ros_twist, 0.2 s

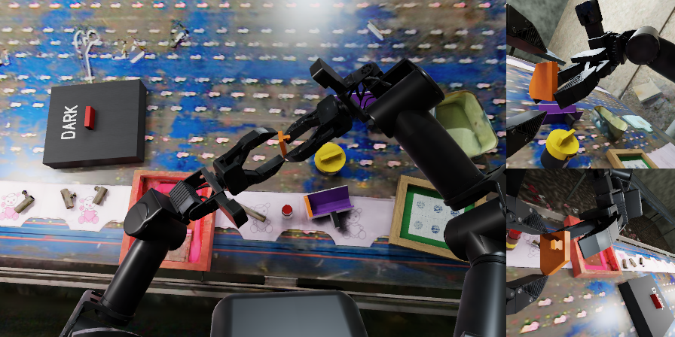R 450 -7 187, -38 74 -56, 88 10 -47, 59. L 454 13 208, 60 -79 -12, -45 -20 -87, 82. Camera 153 -3 1015, 28 9 -95, 4 -100 -8

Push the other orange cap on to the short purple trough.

right_twist: {linear: {x: 0.000, y: 0.000, z: 0.000}, angular: {x: 0.00, y: 0.00, z: 0.00}}
right_gripper: {position: 0.019}
left_twist: {linear: {x: -0.001, y: -0.001, z: -0.002}, angular: {x: 0.00, y: 0.00, z: 0.00}}
left_gripper: {position: 0.042}
